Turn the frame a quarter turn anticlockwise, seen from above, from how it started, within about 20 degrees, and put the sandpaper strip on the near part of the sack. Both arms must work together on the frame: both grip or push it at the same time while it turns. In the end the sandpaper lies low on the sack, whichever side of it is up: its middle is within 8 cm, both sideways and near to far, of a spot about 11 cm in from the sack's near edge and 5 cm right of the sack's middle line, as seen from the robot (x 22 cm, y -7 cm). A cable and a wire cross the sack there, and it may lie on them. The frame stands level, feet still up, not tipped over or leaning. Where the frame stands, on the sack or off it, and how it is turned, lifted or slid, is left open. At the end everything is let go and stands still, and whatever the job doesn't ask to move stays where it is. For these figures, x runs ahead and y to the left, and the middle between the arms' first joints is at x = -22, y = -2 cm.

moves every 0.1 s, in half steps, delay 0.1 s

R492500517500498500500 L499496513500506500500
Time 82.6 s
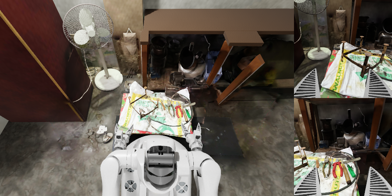C556 R577778381504534594600502495119e550734222 L449784383505538592600498496119e439729223

R483500534497496500500 L497492528500512500500
R469496562496492499490 L499482552500520500486
R458494585496490499490 L501476571499528501486
R453490599499488499487 L501470585500532500482
R453486605499488499492 L501466591501534501490
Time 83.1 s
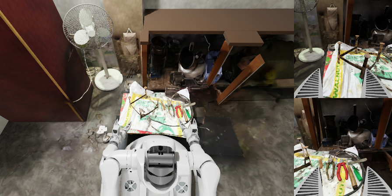C556 R569780395497538592600502502105e555752235 L448782394522541589597498477098e429741235

R451486606497488497488 L498470591501534501485
R453486608497488497493 L498472591500534503491
R453486608499488496488 L498478591501534504488
R450486605497488497492 L498482591501534504494
R446488601497490497489 L496488589501534504491
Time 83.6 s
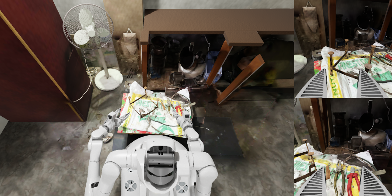C556 R557780419488543590599501512083e559774269 L447779414546543578586498450075e406752265

R440488598499492499494 L496488589501534504495
R433492591499496499490 L496492589501532504495
R427496583499498499494 L495494591501532504500
R414500564499504499493 L492498591501532504500
R408502550499508499500 L487496593503532506500
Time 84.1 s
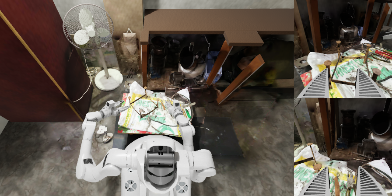C556 R541780438486545588599500516069e554777293 L450781431565545561569497428068e393746294

R401504535500510500500 L485492592506530506500
R405504528501512501500 L484484593507526504500
R424504518501508501500 L488480575506518503500e507448610
R448502513501506501500e470488504 L489474559507512501500e506450582
R476498507 L486476534507506501500
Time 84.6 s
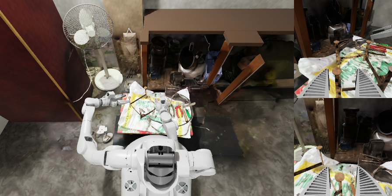C556 R520782445494545589600499507066e538773296 L449785449577547543550499413068e392735325

R489496503 L490478518
R496496501 L499490504
R494498500
R494498500
R496498501
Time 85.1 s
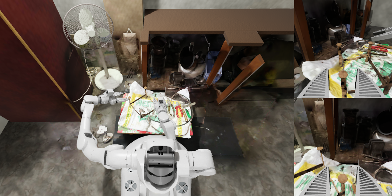C556 R518782445494545589600499507066e537772297 L448782451577546544549501413068e392733329

hold
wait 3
R500514506500502500495 L509514506500500500495
R500528511500504500495 L517530508500500500495
R502548516499508501493 L526546517500500500492
R504560521499510501500 L531556520500500500495e516508524
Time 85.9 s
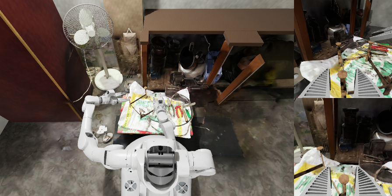C556 R517785447495545589600500505060e537772297 L450786452578546543549500413061e393734331

R509566523499510499494e507502504 L534556522500498500493e517506528
R510564524499510499500e513504510 L528550525
R510550521499508499495 L527542521501500499495
R509538517500508500500 L524536515
R510520510500506500490 L513516510501500501490
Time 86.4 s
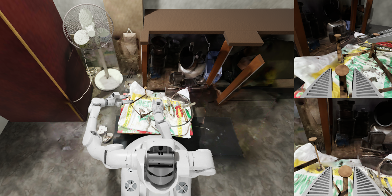C556 R517799452502545589600500498051e537772297 L458800456577546544549500413051e398737337

R509508506500502500490e510504504 L507506504501500501490
R510500504501502499490e513506504 L501502501500500500490
R509500503501502499490 L499504501500500500490
R501500501500500500490 L500502500499500501490
R503500500500500500490 L503502500499500501490
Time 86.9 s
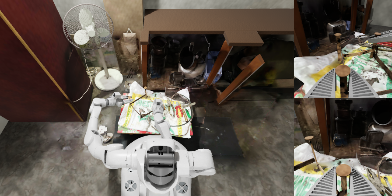C556 R518800453504545589600500496028e538772298 L459801457578546544549500413028e399737338

R503502500500500500490 L500502500500500500490
R503502500500500500490 L499502501500498500490
R501502499500500500491 L500502500500500500491
R500502500500500500492 L500502500500500500495
R500500500500500500493 L500502500500500500495
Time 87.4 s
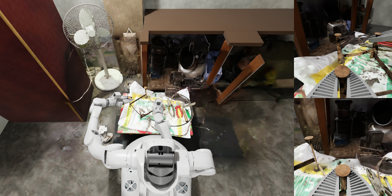C556 R519800453504545589600500496015e538772298 L459801457577546544549500413019e399738338

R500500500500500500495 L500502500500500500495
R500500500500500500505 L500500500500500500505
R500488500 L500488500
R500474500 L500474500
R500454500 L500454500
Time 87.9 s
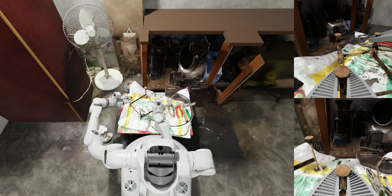C556 R519799453503546589600500496015e538772299 L459800457577546544549500413019e398736337

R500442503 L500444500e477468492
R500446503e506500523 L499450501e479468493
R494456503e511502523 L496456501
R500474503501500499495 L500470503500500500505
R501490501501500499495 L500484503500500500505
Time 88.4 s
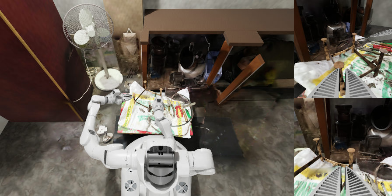C556 R519789453504545589600500496002e538772302 L459791457577547543549500413012e395732336

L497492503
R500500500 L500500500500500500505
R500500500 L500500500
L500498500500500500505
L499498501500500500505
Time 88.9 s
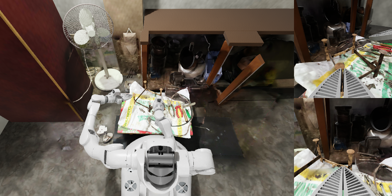C556 R519789453504545589600500496000e539772302 L459790457577547543549500413003e395732336

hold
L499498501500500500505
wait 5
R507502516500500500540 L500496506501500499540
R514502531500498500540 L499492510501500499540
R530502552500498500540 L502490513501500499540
